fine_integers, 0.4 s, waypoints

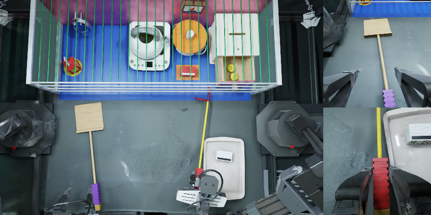R -160 -149 47, 61 -10 -79, -15 -99 0, 23. L -197 241 112, 81 3 -58, 3 -100 -2, 53. Camera -1 -7 853, 9 -2 -100, 0 -100 2
-15985,-14925,4719,29122,-2199,10042,2294,-19693,24146,11245,-27687,-198,-14188,5321

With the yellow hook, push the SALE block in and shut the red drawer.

-15221,-16680,4755,28559,-4018,10067,0,-19692,24127,11217,-27671,-194,-14191,5398
